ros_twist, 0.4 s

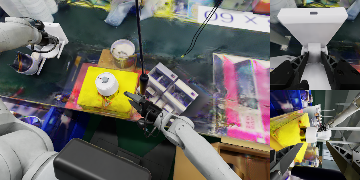R 308 81 185, 25 95 -19, 5 18 98, 81. L 476 625 123, 49 16 -86, 30 -95 0, 40. Camera 115 -32 818, 35 14 -93, 38 -92 0

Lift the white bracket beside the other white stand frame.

right_twist: {linear: {x: 0.000, y: 0.000, z: 0.000}, angular: {x: 0.00, y: 0.00, z: 0.00}}
right_gripper: {position: 0.082}
left_twist: {linear: {x: -0.003, y: -0.007, z: 0.059}, angular: {x: -0.01, y: -0.01, z: -0.09}}
left_gripper: {position: 0.000}
